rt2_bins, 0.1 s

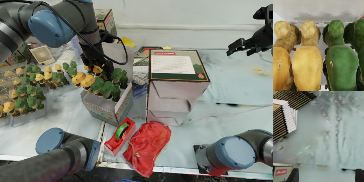R 376 -435 420, 46 2 -89, 4 -100 0, 87. L 281 196 354, 0 0 -100, -34 -94 0, 80. Camera -118 0 756, 61 4 -79, 6 -100 -1

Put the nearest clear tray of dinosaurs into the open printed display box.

0 128 128 128 128 128 128 2 128 128 123 128 128 128 139
